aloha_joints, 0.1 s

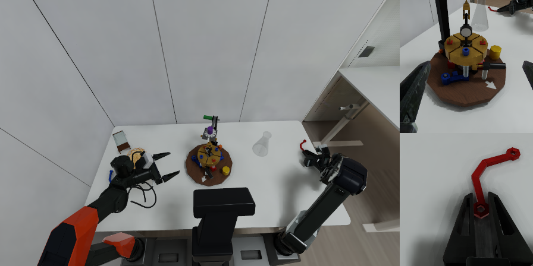R joints -45 126 -46 -48 49 -24, 407 -558 10, 92 14 -37, 16 -99 0, 14. L joints -16 75 -35 -28 -46 11, 260 137 215, 45 -88 -16, -89 -45 1, 91. Camera -75 21 831, 62 0 -79, -3 -100 -2
[-0.273, 1.313, -0.603, -0.486, -0.806, 0.193, 0.99, -0.777, 2.193, -0.809, -0.845, 0.859, -0.427, 0.16]

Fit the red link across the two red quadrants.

[-0.273, 1.313, -0.603, -0.486, -0.806, 0.193, 1.00, -0.779, 2.144, -0.837, -0.756, 0.855, -0.441, 0.00]
